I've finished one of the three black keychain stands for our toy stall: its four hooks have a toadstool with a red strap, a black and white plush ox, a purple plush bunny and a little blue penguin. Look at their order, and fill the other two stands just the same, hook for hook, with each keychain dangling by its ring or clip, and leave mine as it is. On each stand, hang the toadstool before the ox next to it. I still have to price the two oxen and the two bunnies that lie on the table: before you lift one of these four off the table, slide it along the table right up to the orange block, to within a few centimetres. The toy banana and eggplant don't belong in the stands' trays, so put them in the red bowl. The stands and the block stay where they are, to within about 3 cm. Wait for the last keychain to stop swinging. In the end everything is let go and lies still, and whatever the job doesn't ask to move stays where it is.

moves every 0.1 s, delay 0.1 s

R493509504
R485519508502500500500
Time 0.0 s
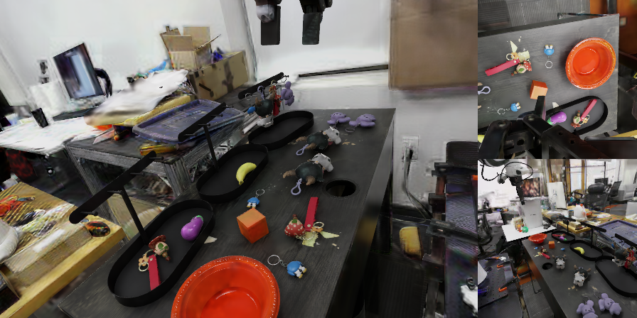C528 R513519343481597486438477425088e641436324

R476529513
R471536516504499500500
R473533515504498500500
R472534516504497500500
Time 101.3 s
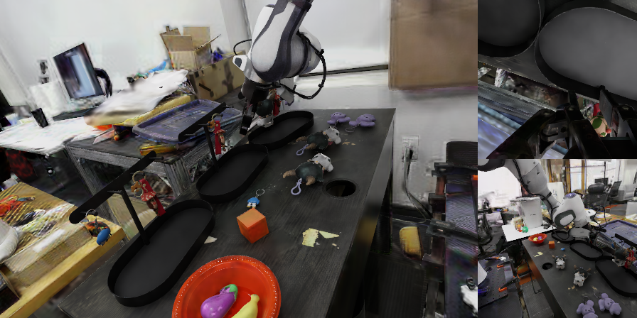C528 R485586454457588519482513402030e585463388

hold
hold
hold
hold
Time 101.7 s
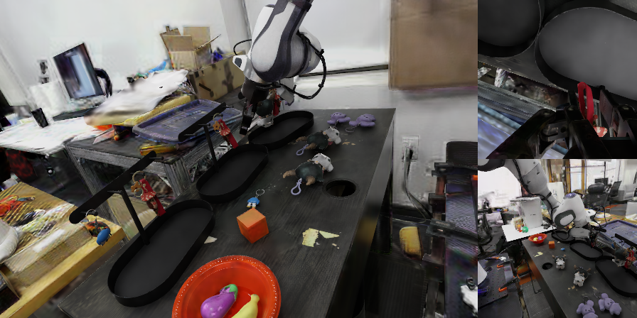C528 R485586454457588519482513402030e585463388

hold
hold
hold
hold
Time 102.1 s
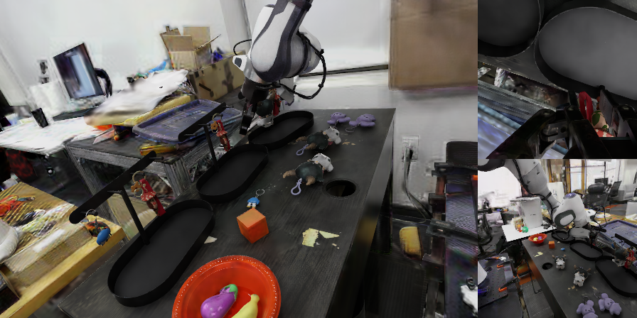C528 R484586454457588519482513402030e585463388

R505492498
R509484496
R516470490
R525458485
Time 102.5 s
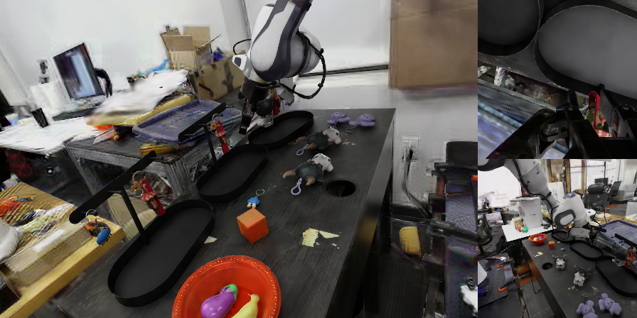C528 R484585453456588519482513402030e585462387

R527464478496501493500
R527475473492502486500
R521489469489504480506
R515498470488506477506
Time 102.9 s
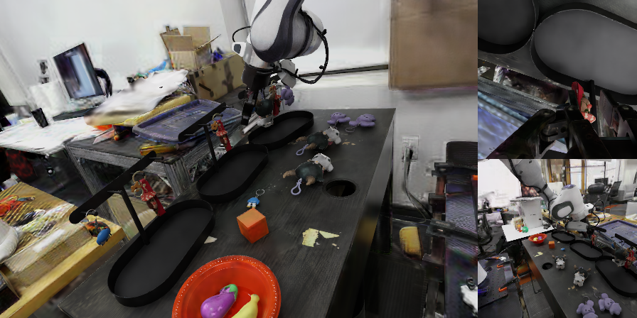C528 R488577449462591515483509402030e589456383

R508504470490511479509
R504508472491515483500
R504512472493521488509
R504516471494525491505
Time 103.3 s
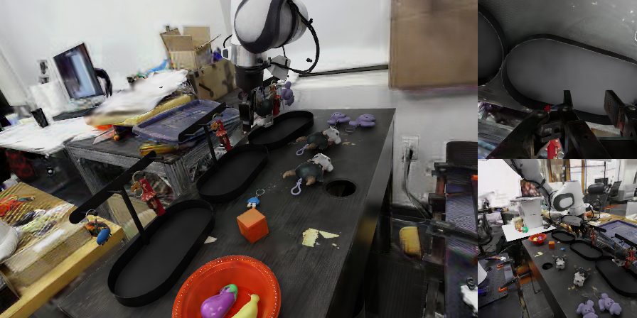C528 R489579437480598505476500403040e584454377

R505519472495527493507
R505521472496528494500
R507524472496528494505
R507525473497529494500
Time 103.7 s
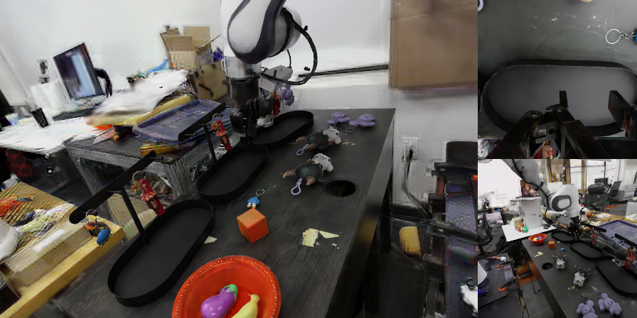C528 R488584427486599502452495412047e580455374

R506526475497529494505
R505527476498529495500
R504529478498530495500
R504530480499530496500
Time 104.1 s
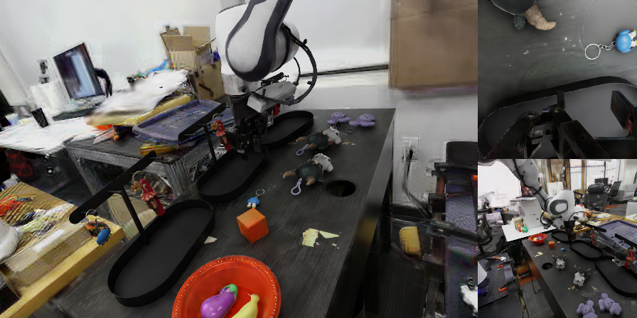C528 R489592418493600500430495429052e575457371

R503529483500528496500
R502527487500525497500
R501523490501522498500
R501515496501516499500
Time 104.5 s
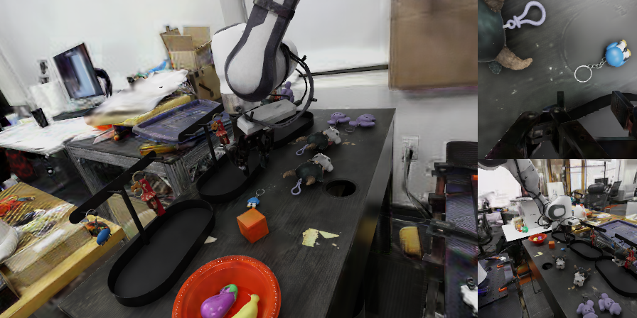C528 R490601411497600499415497448052e570460369

R500512499501514499500
R500510501501512499500
R499510501502512499500
R498510501502511500500
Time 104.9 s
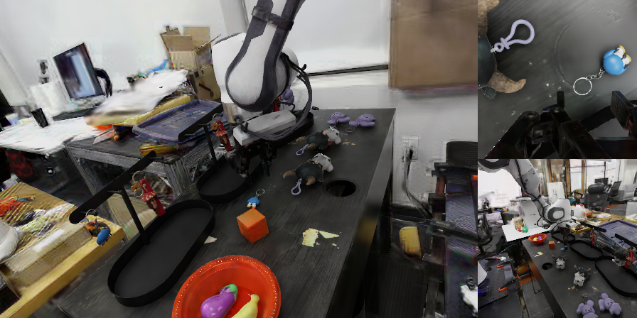C528 R490604409499600498409499459052e568461368

R497510501502510500500
R497510501502510500500
R497510501502510499500
R497508503502508500500
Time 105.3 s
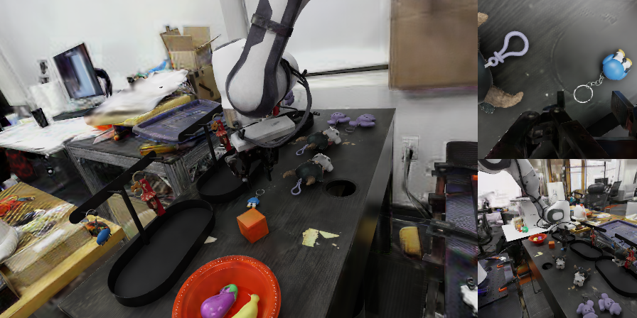C528 R490607407500600498406500466052e566463367

R496505504502506500500
R497503506502504500500
R497502506502503501500
R497501506502503501500
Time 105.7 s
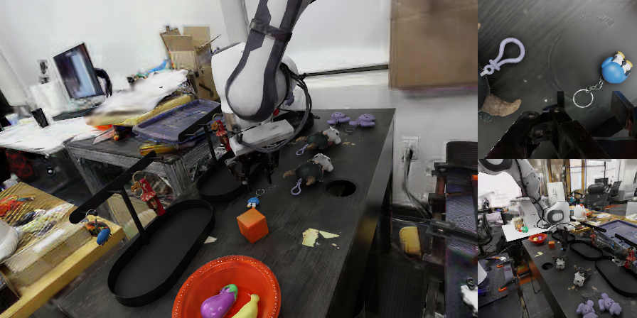C528 R490608407501600498405500469052e565463367

R498501506502503501500
R498501505
R498501503
hold
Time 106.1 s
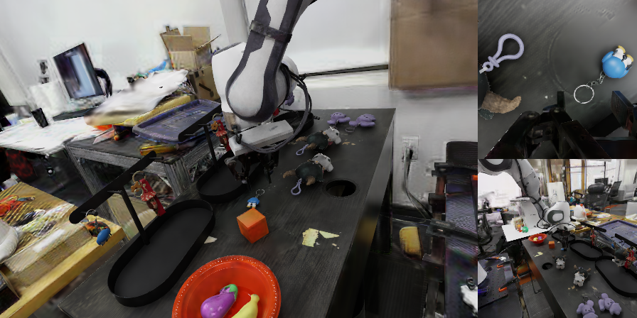C528 R490608408500600500404500471052e565464366

hold
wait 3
R501504500499501500500
R501507501499503500500
R501509502500503500500
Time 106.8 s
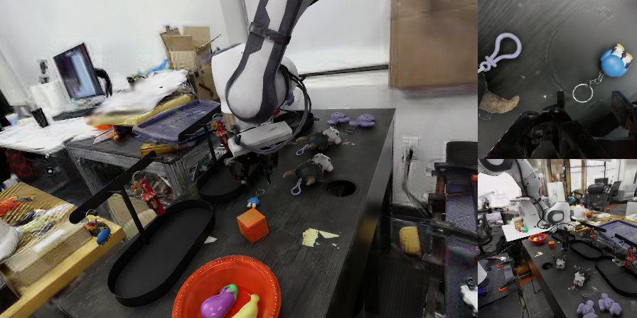C528 R489609408500600500404500472052e564464366

R500510502
R500510501
R500509500
R499508500
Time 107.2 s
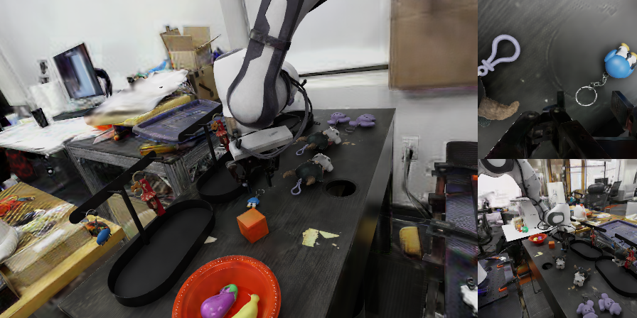C528 R490612409500600500403500474052e563466367

R499506500
R499505500
R499503500
hold
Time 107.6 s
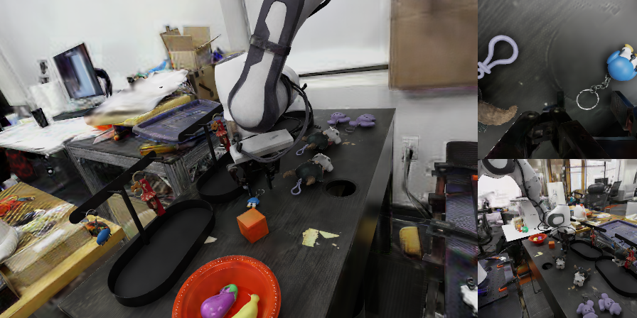C528 R490614409500600500403500474052e562467367

hold
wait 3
R500501500
R501501500500500499460
R500501500500500500460
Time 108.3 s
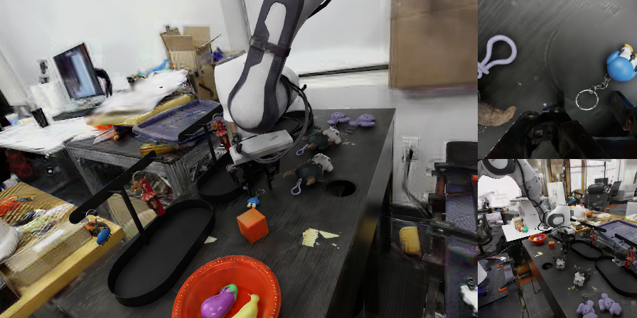C528 R489614409500600500403500474051e562467367

R500501500500500500460
R500501500500500500460
R501501500499500500470
R501501499499500500477
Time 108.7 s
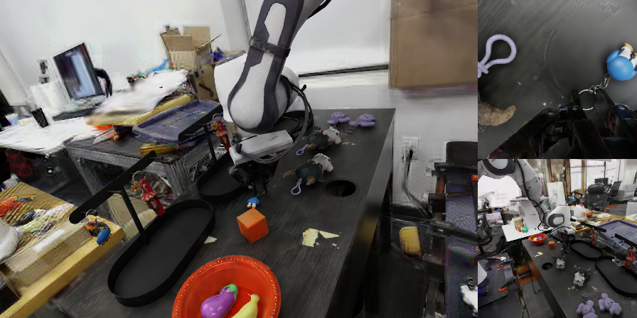C528 R489614409500600500403500474023e562467367

R501501499499500500477
R501501499499500500477
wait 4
R501494499
R501488498
R501478497500496500490
R502469496501493501490
R502462495502486504490
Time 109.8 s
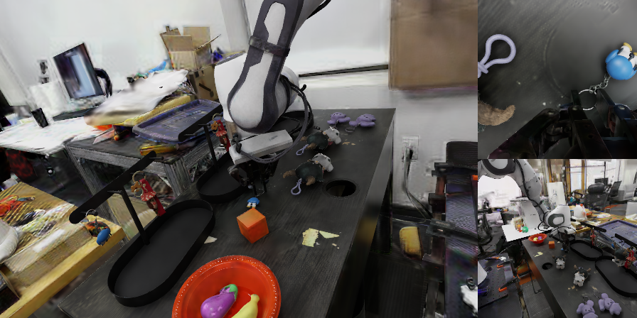C528 R489613409499600500403499474023e562467367

R505460494504480505490
R507459494506476506490
R508459495507474507490
R506460495508473507490
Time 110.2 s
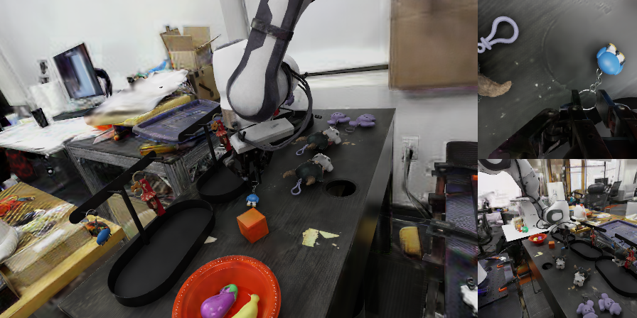C528 R487605409494600503409496458023e566462366

R504460496508472507490
R501461497509472507490
R500461498510472507490
R498462498510472507490
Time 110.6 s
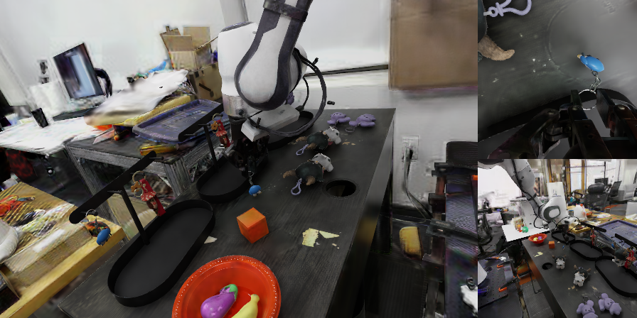C528 R485597409486599507424494436023e571457365

R497462498511472507490
R496461499512477509490
R495461500513482511490
R495461499513488513490
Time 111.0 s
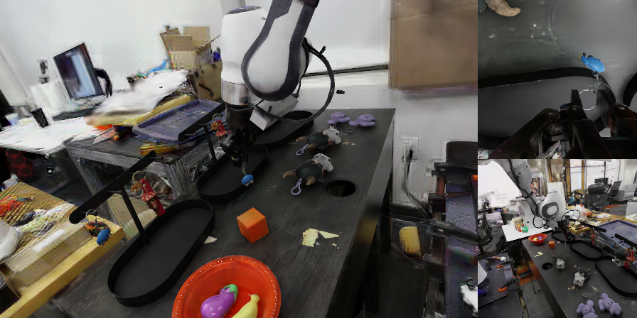C528 R481590409477597512440495420023e575454365

R495462498512491515490
R496463499512493515490
R495463498512494515490
R495465497512495516490
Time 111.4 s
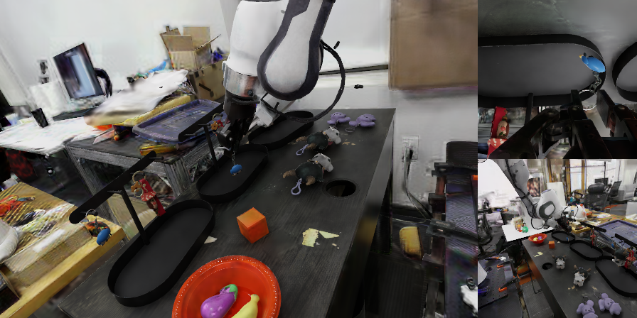C528 R476580412460589521449497414023e577451363

R494467495511496516490
R495472494510497516490
R495475495510497516490
R489477499509498515490
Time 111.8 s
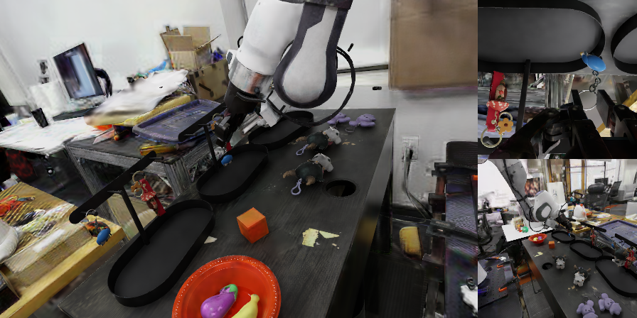C528 R473573412446579529453499412023e575451358

R484480502508498512490
R484483503506498509490
R482487505505498507490
R481489507505498505490
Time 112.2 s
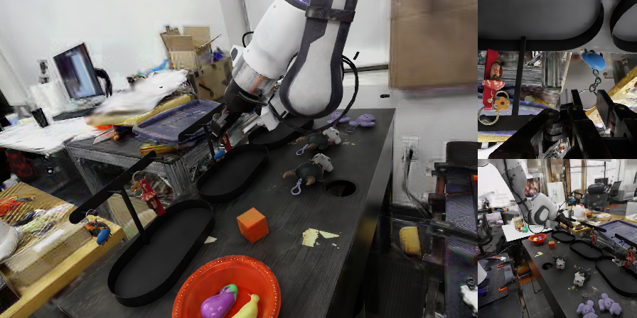C528 R469569413437571532453499412023e572452356

R481492508504498504490
R482493507504499504490
R484494506504499504490
R485494505503499504490
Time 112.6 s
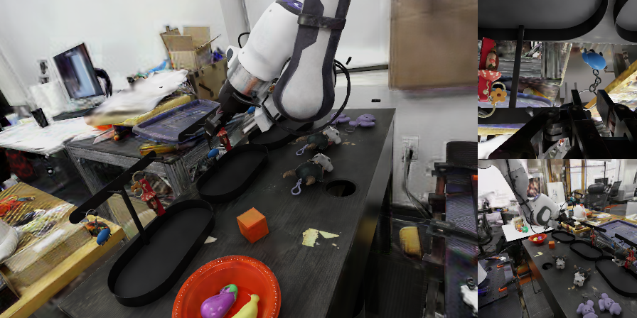C528 R466568415435568533453499412023e570454357

R486494504503498503490
R486493504503498503490
R488492503503498503490
R491492502503498503490
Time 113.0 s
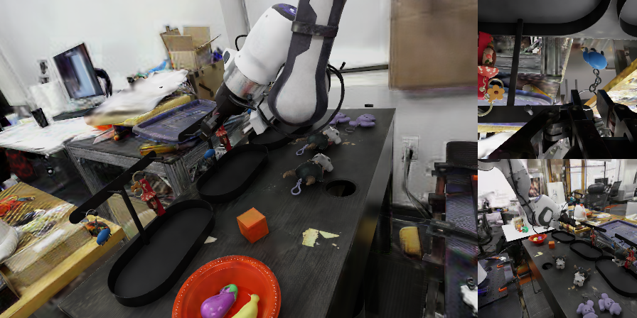C528 R463569416434567534453499412023e568456358

R493493501502499502490
R495493500502499502490
R496492500
R496492500
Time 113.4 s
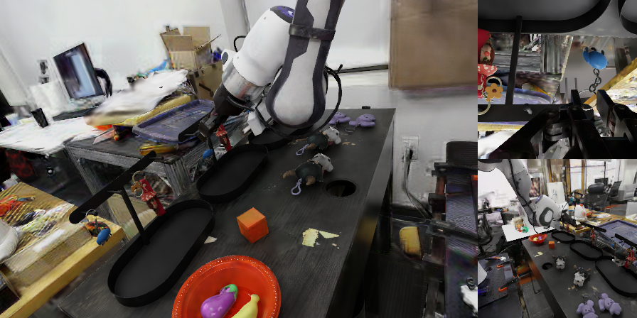C528 R462569417433566535453499412023e567457358

R497493500
R498495499
R499497499
hold
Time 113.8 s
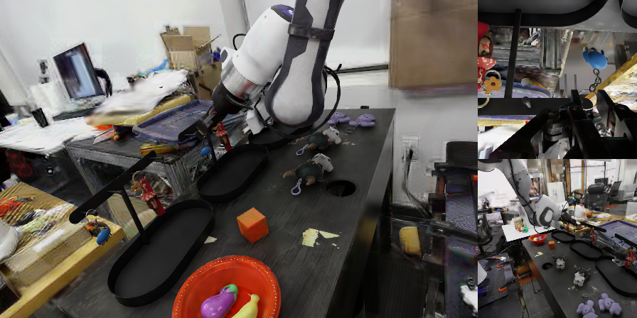C528 R461567417432565535454500411023e567457358

hold
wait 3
R497502502
R494503505
R490505508
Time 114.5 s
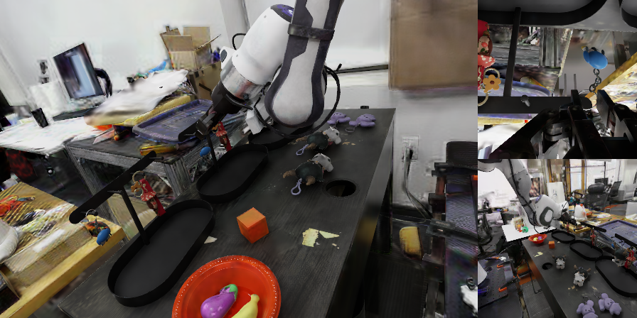C528 R460567417432564535454500411023e567457357

R488507510
R490508509
R490509509
R490508509
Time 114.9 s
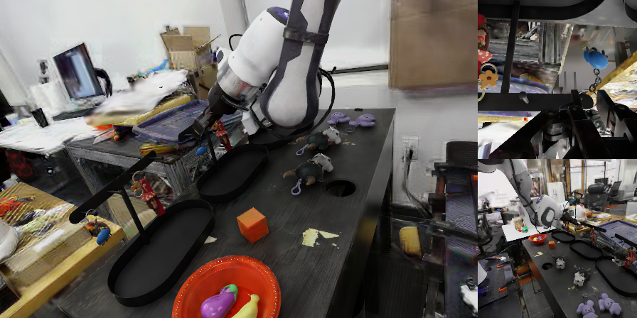C528 R458567418431563536455501411023e565459358

R491508508
R490508508
R490508508
R490508507
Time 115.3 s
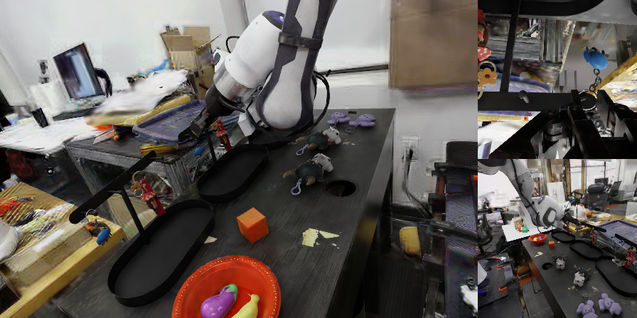C528 R456568420431563536454501411023e564460359

R492508505
R494507503
R495506501
R496505501497500499490
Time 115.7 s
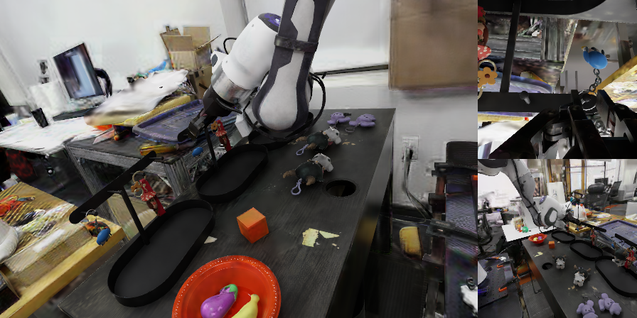C528 R454568422431563537454502411023e563462359

R497505501497500499490
R498505501497500499490
R498505501
R499504501
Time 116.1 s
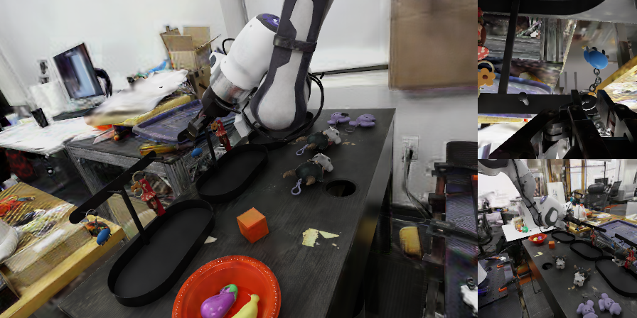C528 R454569422432563536455501411023e563462360

R499503499
R500501498
R500500498
hold
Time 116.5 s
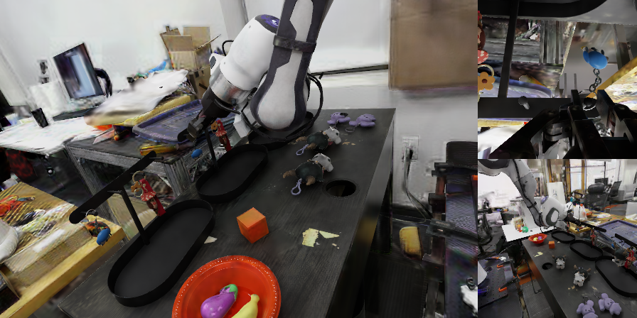C528 R453570422432564535454500411023e563462361

hold
hold
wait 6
R501500500500500500522
R501500500500500500522
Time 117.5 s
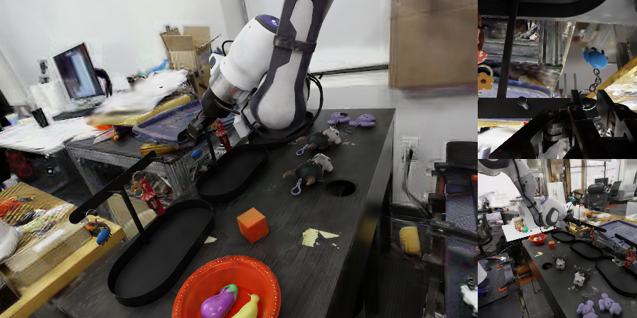C528 R453570422432564535454500411023e563462361

R501500500500500500522
R501500500500500500514
R501500500500500500505
hold
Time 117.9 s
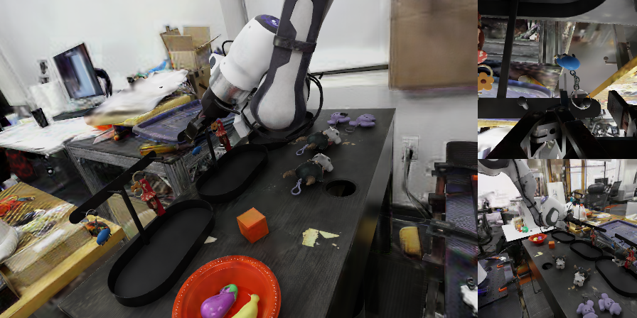C528 R453570422432564535454500411045e563462361

hold
hold
hold
hold
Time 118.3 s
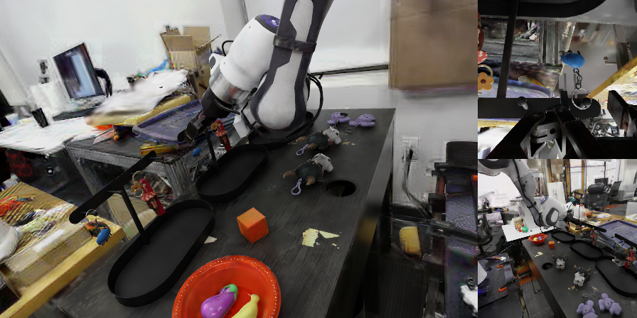C528 R453570422432564535454500411045e563462361

hold
hold
hold
hold
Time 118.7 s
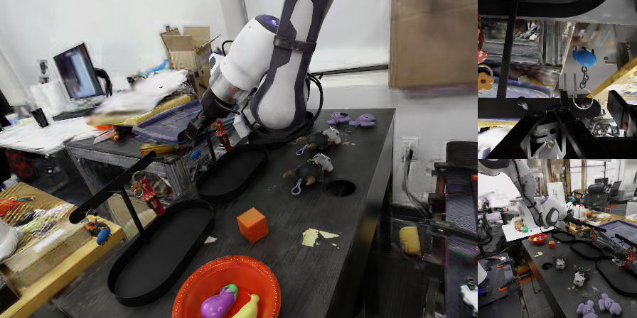C528 R453570422432564535454500411045e563462361

R508497496
R515493492
R528490485
R538486479
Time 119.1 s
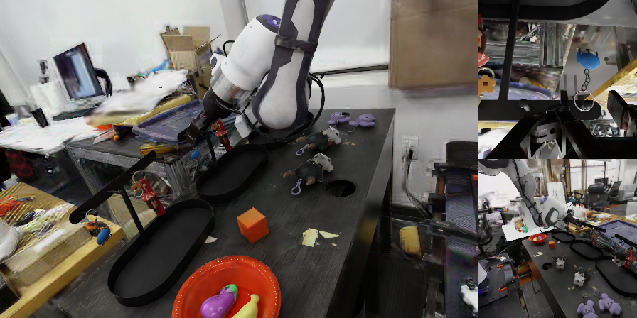C528 R455570421432565535454500411045e564461361

R535486479
R534491480500500494500
R531495483499500487500
R529501486498499480500
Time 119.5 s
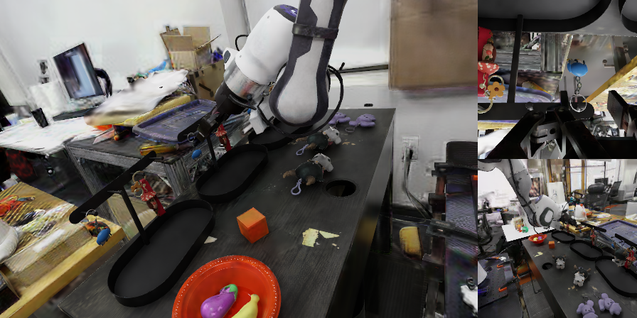C528 R463569417434567534454500411045e568456358

R527502488497499476500
R527504488496499475500
R527506488496499475500
R525509488496498475500
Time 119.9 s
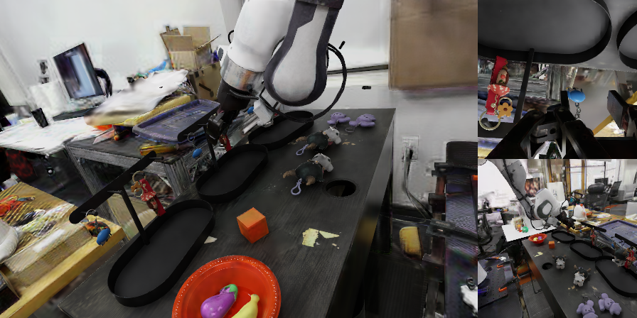C528 R470571414449580531454506411045e574450355

R522511489496498475500
R520511490496496475500
R518511491496495475500
R517512491498488479500
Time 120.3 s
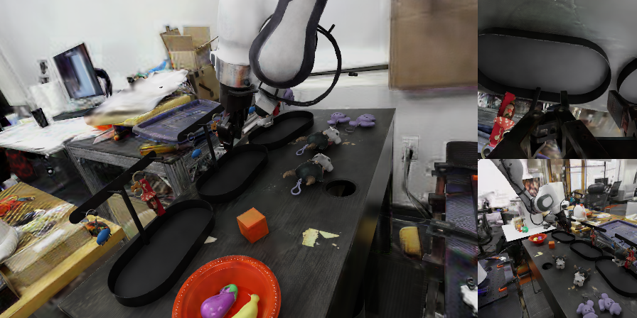C528 R480576411475593526458513410045e577447352

R516513490499482482500
R515515489500478485500
R516516489500476486500
R516517490499475487495
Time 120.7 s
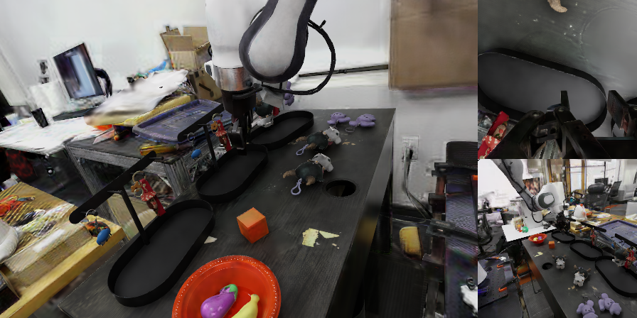C528 R487580408490597523474520405045e577447352

R518518489498475487495
R519519489497474487500
R519519489497474487500
R519519488497474487500
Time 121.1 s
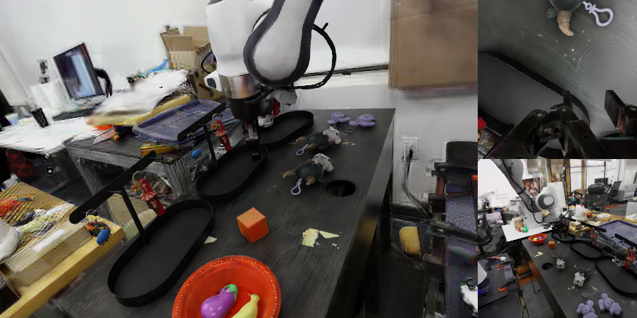C528 R494584406498598520500520402040e577448353

R519519488496475488500
R518519487495475488500
R518519488495475488500
R517518489494476489500
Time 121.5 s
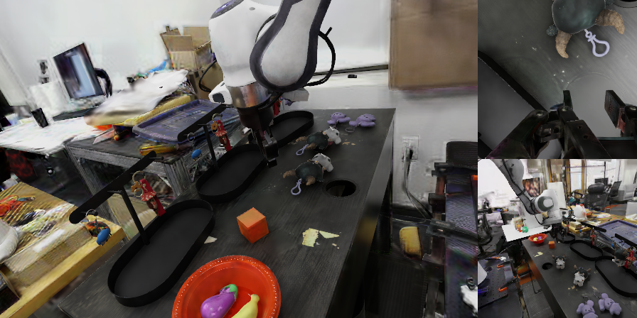C528 R500588404506598519523517404040e577448354

R514517489494478491500
R511514490495481492500
R506510493496487495500
R504509493496489496500
